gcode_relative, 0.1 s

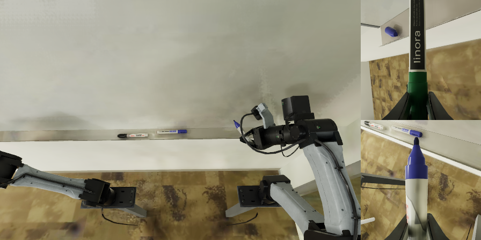R 153 -200 212, 26 62 -74, 42 -76 -49, 16. L 156 931 93, 45 59 -68, -9 -72 -69, 16. Camera -131 7 844, 49 2 -87, -1 -100 -2

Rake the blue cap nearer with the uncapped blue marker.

T1 G91 G1 X0.0 Y0.0 Z0.0 A0.0 B0.0 C0.0 S0.0
T2 G91 G1 X0.4 Y-0.1 Z-0.3 A-0.1 B0.2 C0.1 S0.0
